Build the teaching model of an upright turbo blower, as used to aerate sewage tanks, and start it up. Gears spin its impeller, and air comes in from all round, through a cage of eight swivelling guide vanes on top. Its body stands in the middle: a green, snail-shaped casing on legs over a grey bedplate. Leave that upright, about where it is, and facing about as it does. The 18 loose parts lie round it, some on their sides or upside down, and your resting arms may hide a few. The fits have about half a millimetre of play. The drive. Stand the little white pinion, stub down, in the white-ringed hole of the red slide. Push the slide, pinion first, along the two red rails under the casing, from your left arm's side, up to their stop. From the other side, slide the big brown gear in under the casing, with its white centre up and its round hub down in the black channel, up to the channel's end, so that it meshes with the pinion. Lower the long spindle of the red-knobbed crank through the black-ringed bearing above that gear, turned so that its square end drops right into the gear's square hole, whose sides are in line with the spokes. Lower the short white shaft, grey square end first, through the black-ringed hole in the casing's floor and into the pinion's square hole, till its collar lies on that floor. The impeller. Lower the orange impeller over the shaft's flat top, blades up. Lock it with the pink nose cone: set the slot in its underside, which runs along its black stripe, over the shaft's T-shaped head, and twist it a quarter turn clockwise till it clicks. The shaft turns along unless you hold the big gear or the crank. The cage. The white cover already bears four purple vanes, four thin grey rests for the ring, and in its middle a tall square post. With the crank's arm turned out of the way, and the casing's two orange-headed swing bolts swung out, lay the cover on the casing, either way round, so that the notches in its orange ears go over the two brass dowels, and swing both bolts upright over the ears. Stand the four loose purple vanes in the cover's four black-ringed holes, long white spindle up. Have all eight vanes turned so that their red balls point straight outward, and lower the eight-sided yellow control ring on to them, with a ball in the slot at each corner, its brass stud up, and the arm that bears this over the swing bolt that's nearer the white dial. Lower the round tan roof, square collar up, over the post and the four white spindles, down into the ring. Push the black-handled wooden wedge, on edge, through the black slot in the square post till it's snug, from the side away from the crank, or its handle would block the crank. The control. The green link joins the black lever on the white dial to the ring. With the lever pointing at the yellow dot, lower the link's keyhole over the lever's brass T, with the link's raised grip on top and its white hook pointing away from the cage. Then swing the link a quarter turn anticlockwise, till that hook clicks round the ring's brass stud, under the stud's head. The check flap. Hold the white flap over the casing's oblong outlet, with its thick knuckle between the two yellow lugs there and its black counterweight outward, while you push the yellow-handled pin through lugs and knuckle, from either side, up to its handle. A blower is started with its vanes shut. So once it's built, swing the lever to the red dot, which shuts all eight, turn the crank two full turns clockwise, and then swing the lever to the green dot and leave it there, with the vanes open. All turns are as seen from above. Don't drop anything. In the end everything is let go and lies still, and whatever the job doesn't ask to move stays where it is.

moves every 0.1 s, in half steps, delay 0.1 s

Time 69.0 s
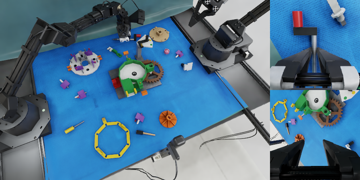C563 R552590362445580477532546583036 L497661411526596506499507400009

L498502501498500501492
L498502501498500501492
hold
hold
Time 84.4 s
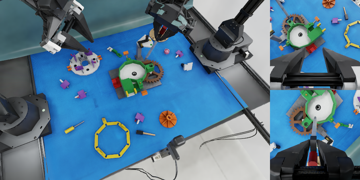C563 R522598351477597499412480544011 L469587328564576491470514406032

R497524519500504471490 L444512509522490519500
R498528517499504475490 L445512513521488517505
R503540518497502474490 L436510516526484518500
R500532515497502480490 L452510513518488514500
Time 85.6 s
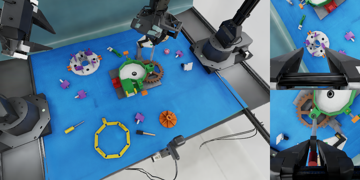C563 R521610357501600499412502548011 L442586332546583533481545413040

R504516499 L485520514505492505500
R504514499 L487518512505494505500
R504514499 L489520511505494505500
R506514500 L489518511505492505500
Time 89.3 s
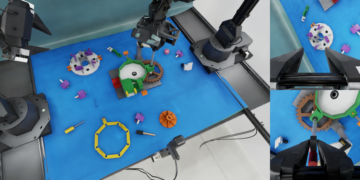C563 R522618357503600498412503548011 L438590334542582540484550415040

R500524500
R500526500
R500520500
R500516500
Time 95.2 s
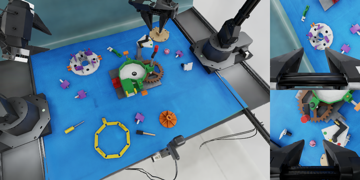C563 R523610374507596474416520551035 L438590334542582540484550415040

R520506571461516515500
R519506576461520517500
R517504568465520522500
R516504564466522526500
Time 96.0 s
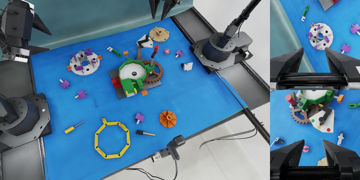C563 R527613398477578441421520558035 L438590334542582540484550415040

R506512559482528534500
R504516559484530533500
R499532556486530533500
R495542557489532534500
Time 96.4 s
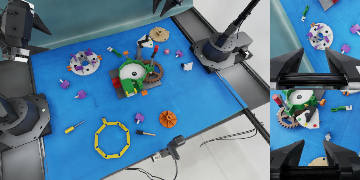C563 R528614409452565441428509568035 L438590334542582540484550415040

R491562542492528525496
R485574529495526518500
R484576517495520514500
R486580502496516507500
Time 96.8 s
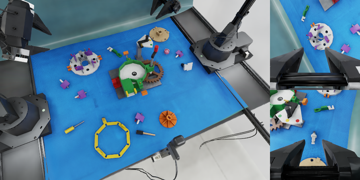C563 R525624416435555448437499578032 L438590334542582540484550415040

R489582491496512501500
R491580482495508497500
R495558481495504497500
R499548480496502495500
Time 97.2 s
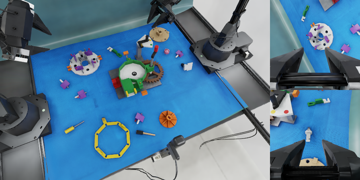C563 R523636416431554452442498582032 L438590334542582540484550415040

R503542481
R504542478498500494500
R507536479
R507530481
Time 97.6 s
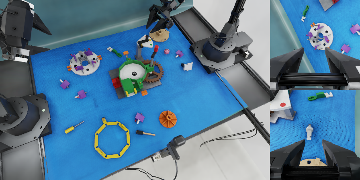C563 R522643415432555453443499582032 L438590334542582540484550415040

R508526483497502497500
R508522483
R506520484497500497500
R508522483
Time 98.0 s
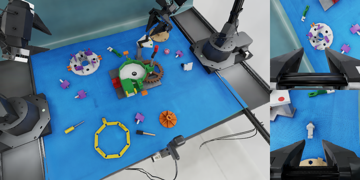C563 R522647413432556453443499582032 L438590334542582540484550415040

R508520485499500496500
R506514486
R507508488
R509506487
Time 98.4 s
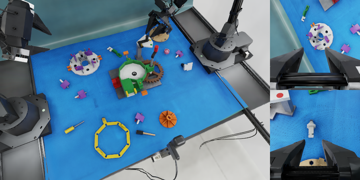C563 R521649413432558454443500583032 L438590334542582540484550415040

R509506489
R508504490
R509506489
R507502494
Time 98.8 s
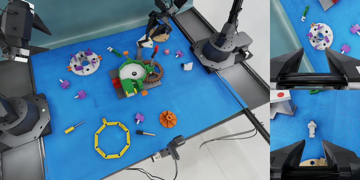C563 R522650412433558454443500582032 L438590334542582540484550415040

R505502495
hold
hold
hold
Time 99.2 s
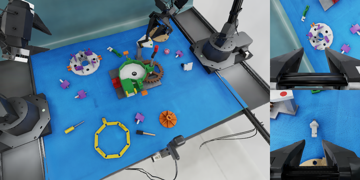C563 R522650411433557453443501582032 L438590334542582540484550415040

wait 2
R483512490499500502500
R468526482497498505500
R472524483
R469518486
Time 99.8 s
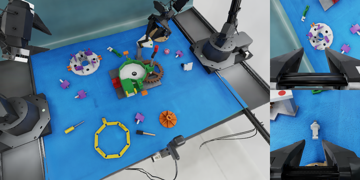C563 R520653409433556452443502582032 L438590334542582540484550415040

R468516490
R474512495
R481506497
R484502502
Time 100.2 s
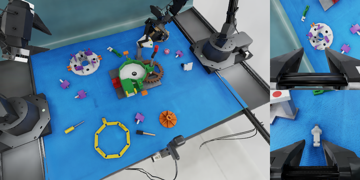C563 R517656406433555451442502582032 L438590334542582540484550415040

R488500503
R490498503
R491496505
R491496507
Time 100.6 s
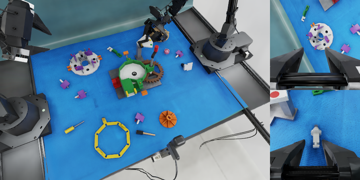C563 R516656406432555451443502582032 L438590334542582540484550415040

R491496507
R493498504
R497498503502500499467
R496498501502500499467
R497498503502500499481
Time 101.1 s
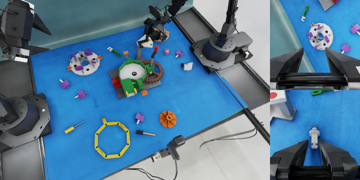C563 R516656406432556452443501582015 L438590334542582540484550415040

R499498502500500500489
R500498500500500500489
R500498500500500500489
hold
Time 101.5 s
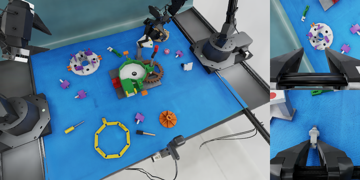C563 R515656406433556452442501582011 L438590334542582540484550415040

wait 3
R501486502
R501474502
R501464502
R501462502
R500474500
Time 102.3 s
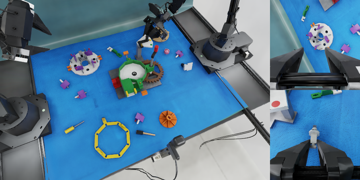C563 R515652406433556452442502582011 L438590334542582540484550415040

R500486500
R500496500
hold
hold
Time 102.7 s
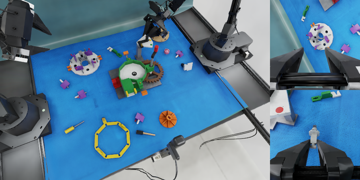C563 R515650406433556452442501581011 L438590334542582540484550415040

hold
R495452504499500502490
R487404506497500505490
R488372508
R493366504
R499378490511488501490
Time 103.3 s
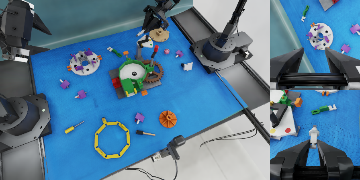C563 R514635406432554450443503582011 L438590334542582540484550415040

R500392479516480500490
R498432463523468500490
R496466454527462499490
R492490455527460501490
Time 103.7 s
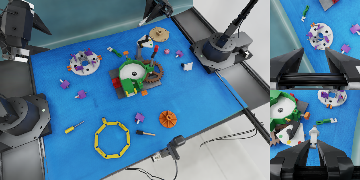C563 R515618402439559448433495574011 L438590334542582540484550415040

R490496457527460501490
R491498461528460503490
R492502463528460503490
R490502463526460503490
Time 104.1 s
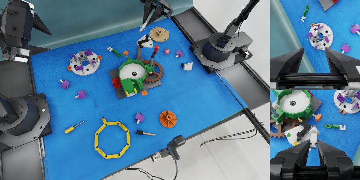C563 R514618393452568444417485554011 L438590334542582540484550415040

R490504463526460503490
R490506463526460503490
R490510465526460503490
R489510468526460503490
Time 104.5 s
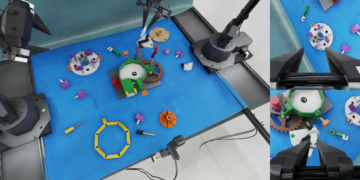C563 R514618386464576446407477529011 L438590334542582540484550415040

R489510468526460503490
R487510468524460504490
R487510468524460506490
R488508470524460506490
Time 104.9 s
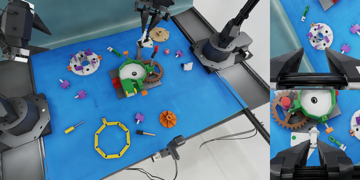C563 R514618379475583451404472502011 L438590334542582540484550415040

R488506470524460506490
R486506471526460505490
R486504471524460506490
R484504471525460508490
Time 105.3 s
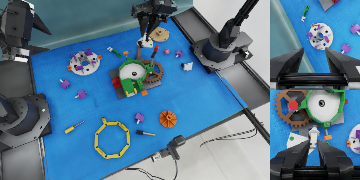C563 R513619374483589459408470474011 L438590334542582540484550415040

R484504471525460508490
R482502472525460508490
R481500470525460508490
R479498470525460510490
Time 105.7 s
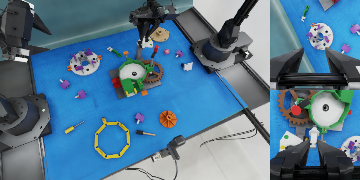C563 R512618368487594469419472449011 L438590334542582540484550415040

R479498468525460510490
R479494468525460510490
R479494468525460510490
R478492467525460510490
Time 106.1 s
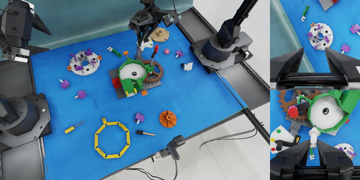C563 R511617363488597481435478427011 L438590334542582540484550415040

R478492465526460512490
R477490463526460512490
R475488461526460512490
R474488459527460513490
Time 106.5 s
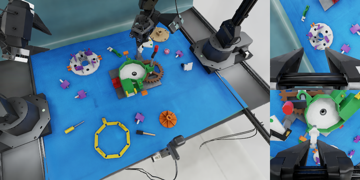C563 R509615357485599493456487411011 L438590334542582540484550415040

R474488457527460513490
R473492455527460515490
R473496454527460515490
R478530465520472511490
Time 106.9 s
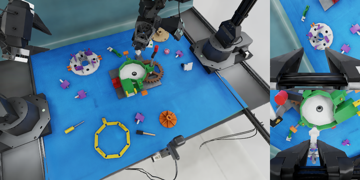C563 R507613350478598504478499402011 L438590334542582540484550415040

R481562476513482509490
R486580487509488504490
R493584496506494500490
R499574496
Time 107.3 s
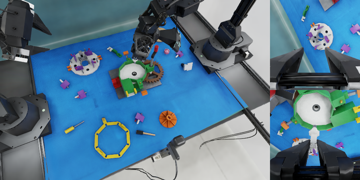C563 R505621346473596508488505401011 L438590334542582540484550415040

R501564498
R501550498
R502544499
R501540498
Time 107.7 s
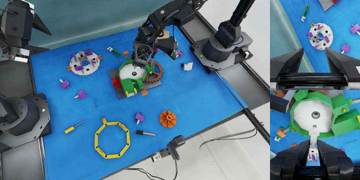C563 R505629346473596508488505401011 L438590334542582540484550415040

R499536498
R499532498
R499530498
R501530498
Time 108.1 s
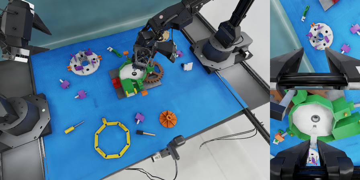C563 R505633346472596508488505401011 L438590334542582540484550415040

R499530498
R501528498
R501522498
R501518498
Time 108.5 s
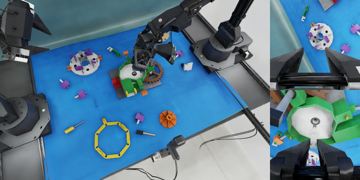C563 R505636346472596508488505401011 L438590334542582540484550415040

R501514498
R502514499
R501510498
R500506500
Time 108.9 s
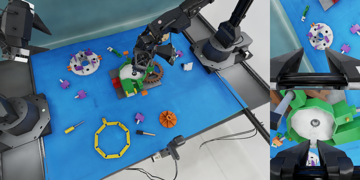C563 R505637346473596508489506401011 L438590334542582540484550415040

hold
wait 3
R500502500
R499506498
R498508501
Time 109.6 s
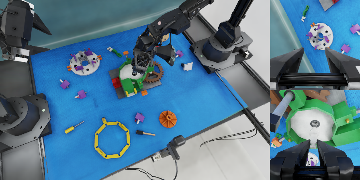C563 R505638345473596509489506401011 L438590334542582540484550415040

R500512500
R500512500
R500512500
R500510500
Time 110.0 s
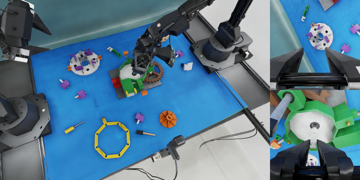C563 R505640345473596509490506401011 L438590334542582540484550415040

R500508500
hold
hold
hold
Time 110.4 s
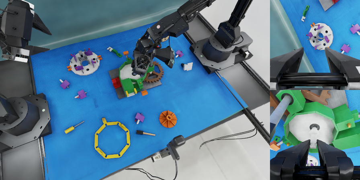C563 R505641345473596509490506401011 L438590334542582540484550415040

hold
R500502500500502500490
hold
R500508500
R499514498
R499512498
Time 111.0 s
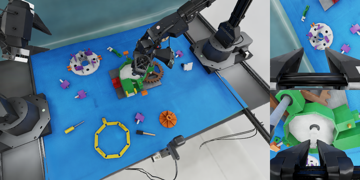C563 R505642345473596509489506401011 L438590334542582540484550415040

R498512501
R500512500
R500510500
R500506500
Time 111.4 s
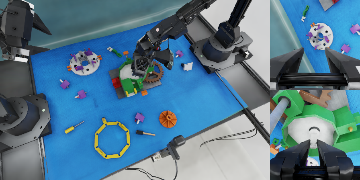C563 R505644345473596509489506401011 L438590334542582540484550415040

hold
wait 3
R501506502500502500490
R501508502499502498490
R501508502
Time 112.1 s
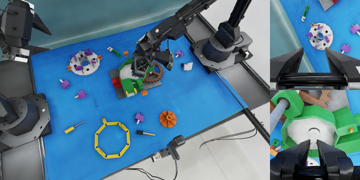C563 R505645345473596509488506401011 L438590334542582540484550415040

R501504502
hold
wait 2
R500500500
R500500500500502500526
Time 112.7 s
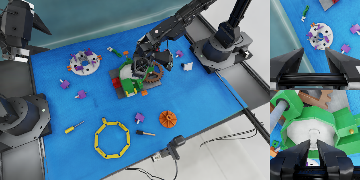C563 R505645345473596509488506401011 L438590334542582540484550415040

R500500500500500500526
R498498501500500500520
R496494499
R496494499
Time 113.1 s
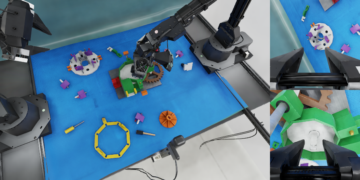C563 R506646346475596509487506401035 L438590334542582540484550415040

R498496499
R496496499
R496496499
R498496499
R498496499
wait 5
R506476498
R512452497
R513418494499498504500
